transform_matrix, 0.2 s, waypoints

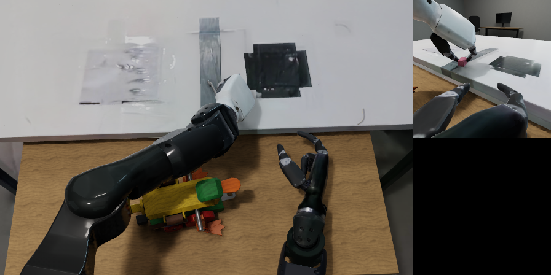R 526 -179 33, 78 61 -14, 62 -78 0, 45, tips 0 96 172, 1 158 187, -13 98 116, -31 103 119, -51 105 116. L 607 -36 21, 21 19 -96, 66 -75 0, 23, tips 37 93 173, 37 135 183, 37 94 119, 53 96 115, 70 102 112. Camera 126 -17 905, 42 2 -91, 4 -100 0
right matrix: 0.111 0.620 0.777 0.526 0.090 -0.785 0.613 -0.179 0.990 0.001 -0.143 0.033; gripper: 0.045; thumb: 0.000 0.096 0.172; index: 0.001 0.158 0.187; middle: -0.013 0.098 0.116; ring: -0.031 0.103 0.119; little: -0.051 0.105 0.116
left matrix: 0.722 0.660 0.207 0.607 0.634 -0.751 0.186 -0.036 0.278 -0.003 -0.961 0.021; gripper: 0.023; thumb: 0.037 0.093 0.173; index: 0.037 0.135 0.183; middle: 0.037 0.094 0.119; ring: 0.053 0.096 0.115; little: 0.070 0.102 0.112

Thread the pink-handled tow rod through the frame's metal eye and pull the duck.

right matrix: 0.111 0.621 0.776 0.526 0.090 -0.784 0.614 -0.178 0.990 0.001 -0.143 0.033; gripper: 0.042; index: 0.001 0.159 0.187
left matrix: 0.719 0.659 0.221 0.610 0.635 -0.752 0.179 -0.037 0.284 0.011 -0.959 0.027; gripper: 0.000; little: 0.070 0.102 0.111
